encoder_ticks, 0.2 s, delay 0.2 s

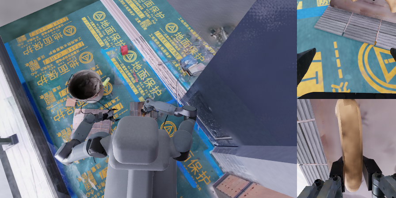R joints -18 67 -63 78 134 -25 51, 310 17 51, -14 22 -97, -1 -98 -22, 24. L joints 85 -39 -17 -81 -16 -16 47, 290 256 118, 32 -72 -62, -91 -41 0, 101. Camera 11 -36 1519, 31 0 -95, 3 -100 1
1839,2812,1333,2936,3576,1760,2629,24,3013,1606,1858,1126,1871,1863,2579,101

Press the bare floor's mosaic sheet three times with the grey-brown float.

1858,2692,1339,3008,3568,1712,2593,0,3013,1606,1858,1126,1871,1863,2579,101
